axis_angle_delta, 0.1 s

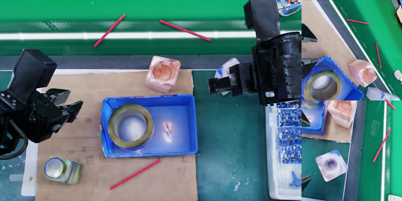R 365 -126 124, 14 26 -96, 14 -96 -24, 80. L 324 194 160, 42 -38 -83, -63 -78 4, 28. Camera 157 4 844, 24 5 -97, 1 -100 -4

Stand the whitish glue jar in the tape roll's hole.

right position: 2.8 -0.7 1.3; rotation: -0.38 -0.37 0.85 16.6; gripper: 8.0
left position: 0.8 3.5 1.2; rotation: -0.45 -0.80 -0.40 7.3; gripper: 2.8
